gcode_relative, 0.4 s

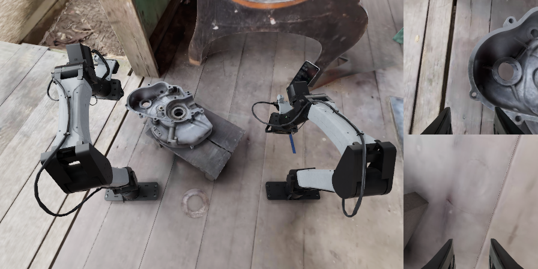R 222 -239 103, 16 31 -94, 2 -95 -31, 31. L 303 349 238, 50 -10 -86, -13 -99 4, 36. Camera -198 40 850, 47 0 -88, 0 -100 0

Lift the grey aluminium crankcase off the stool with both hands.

T1 G91 G1 X11.1 Y92.2 Z38.1 A18.7 B0.1 C1.6 S31.5
T2 G91 G1 X17.0 Y-3.0 Z-28.0 A-0.1 B-2.9 C-4.2 S35.8
